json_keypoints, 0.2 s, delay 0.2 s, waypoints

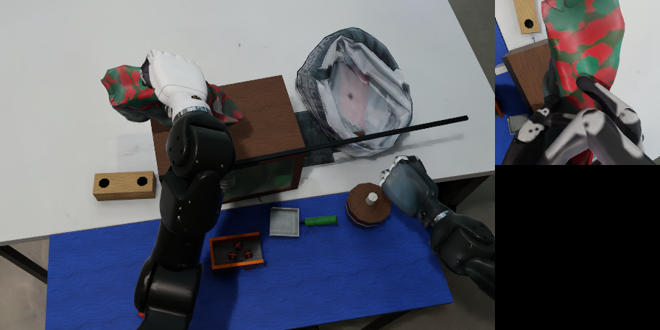R 503 -313 144, 34 -16 -92, 59 80 8, 30, tips -74 87 152, -81 138 161, -83 101 130, -110 121 131, -97 103 84. L 612 117 340, 36 3 -93, 92 -17 35, 39, tips 65 94 155, 70 153 161, 74 111 130, 101 133 132, 88 112 84. Camera 140 38 957, 46 -5 -89, -11 -99 0
{"right": {"points": [461.9, -293.5, 254.4, 488.4, -333.5, 141.6, 518.1, -293.0, 145.5], "thumb": [-74.4, 87.2, 151.6], "index": [-80.8, 138.0, 161.2], "middle": [-82.8, 101.3, 129.7], "ring": [-110.3, 120.9, 130.8], "little": [-96.5, 103.3, 84.4]}, "left": {"points": [568.5, 113.3, 451.8, 639.3, 112.1, 350.6, 584.8, 122.3, 329.6], "thumb": [65.5, 94.2, 155.1], "index": [69.8, 152.9, 160.8], "middle": [73.8, 110.8, 130.0], "ring": [101.3, 133.0, 132.4], "little": [88.5, 111.9, 83.8]}}

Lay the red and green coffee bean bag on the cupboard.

{"right": {"points": [461.9, -293.9, 254.7, 487.0, -335.3, 141.5, 519.4, -290.7, 145.9], "thumb": [-74.3, 88.5, 151.3], "index": [-80.6, 136.5, 160.9], "middle": [-82.8, 101.3, 129.6]}, "left": {"points": [583.6, 66.0, 432.0, 636.0, 68.4, 323.6, 617.6, 71.9, 316.6], "thumb": [65.6, 92.6, 155.4], "index": [69.8, 153.1, 160.8], "middle": [73.7, 110.7, 129.9]}}
